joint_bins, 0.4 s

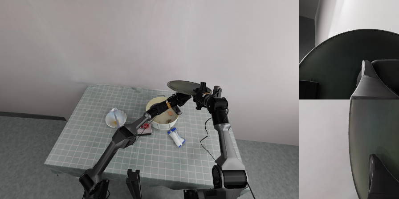R joints 6 86 -99 5 50 92, 431 -216 372, 81 18 -55, -57 4 -82, 21. L joints -38 146 -134 48 -43 106, 491 -199 287, 36 -87 34, 90 22 -38, 40. Camera -123 -6 928, 65 4 -76, 10 -99 3

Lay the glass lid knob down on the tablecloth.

127 128 128 128 128 127 0 128 129 128 127 127 129 63
